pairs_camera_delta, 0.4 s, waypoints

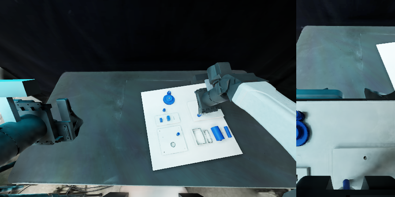R 247 68 532, -2 26 97, 99 -14 6, 13. L -235 73 335, 0 -30 95, 100 -2 -1, 74. Camera 552, -2 -51 -86

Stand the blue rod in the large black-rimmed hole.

R: position x=-36 y=-5 z=-64 rotation rx=+5.1 ry=-0.6 rz=+0.4 grip=-13 | L: rotation rx=-0.1 ry=+0.1 rz=-0.1
